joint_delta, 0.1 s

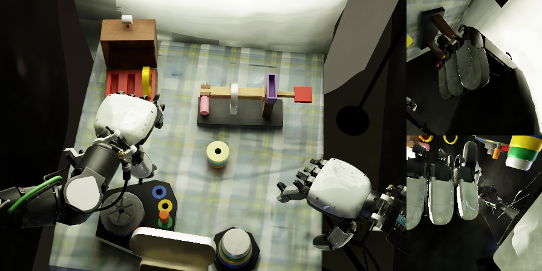R joints -71 -46 64 -26 77 -34, 319 -204 61, -39 65 -65, -70 -67 -25, 79, tips 40 125 69, 42 18 77, 27 75 4, 41 71 -10, 53 70 -27. L joints 29 -56 36 107 51 -58, 419 77 106, 12 -46 -88, 98 -6 17, 67, tips 15 -118 84, 16 -26 86, 19 -74 17, 37 -73 8, 51 -74 -6. Camera 11 -50 1016, 43 4 -90, 8 -100 0

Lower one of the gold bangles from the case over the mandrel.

R500500500500500500498t500501500i500499500 L493490528488513536506t500500500i500500500
